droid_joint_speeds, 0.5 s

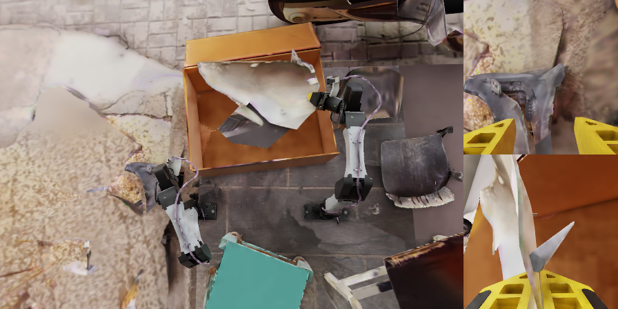R joints -3 102 97 -37 -51 22, 465 -210 294, 52 74 -42, 25 -60 -76, 3. L joints 24 41 43 -61 -1 34, 171 390 157, 48 23 -85, -9 -95 -31, 44. Camera 13 11 1443, 18 8 -98, 1 -100 -8

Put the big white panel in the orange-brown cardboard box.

[0.00, 0.00, -0.03, 0.02, 0.00, 0.00, 1.00, -0.14, -0.08, -0.44, 0.34, -0.18, 0.35, 0.53]
